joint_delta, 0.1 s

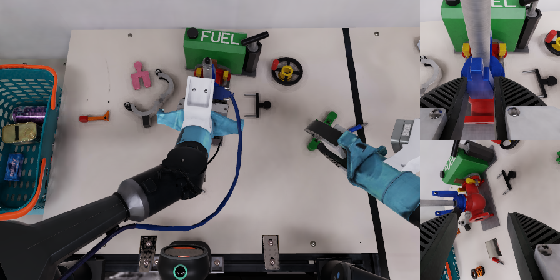R joints -22 51 -34 54 54 -6, 259 -210 198, 68 45 -59, -30 -57 -77, 53. L joints -56 102 -64 68 38 -96, 368 -3 127, 78 -12 -62, -15 -99 1, 26. Camera 106 -15 709, 28 1 -96, 0 -100 -1

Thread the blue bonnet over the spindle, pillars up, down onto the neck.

R500500500500500500501 L500508504509497489474
